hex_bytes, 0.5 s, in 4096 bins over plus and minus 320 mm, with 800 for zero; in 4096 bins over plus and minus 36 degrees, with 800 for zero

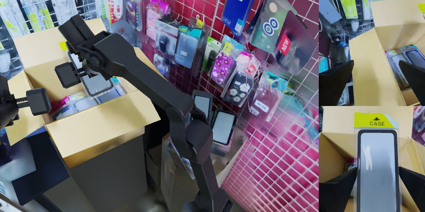R -206 455 529, -39 67 63, 84 -2 54, 74. L -375 458 397, -26 56 79, 95 2 30, 86. Camera 795, 1 77 64, 100 -1 0

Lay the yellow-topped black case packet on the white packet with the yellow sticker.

7B87EC84C804795802465800800800800800800000
